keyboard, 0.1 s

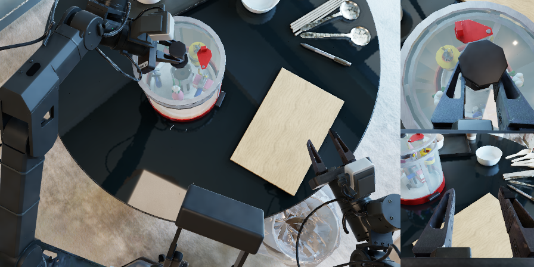R 245 719 104, -35 17 92, 93 0 36, 44. L -48 739 293, 79 61 -3, -4 0 -100, 26. Camera 960, 0 99 16, 100 0 0

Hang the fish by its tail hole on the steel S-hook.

L> d2 f2 s1 x26
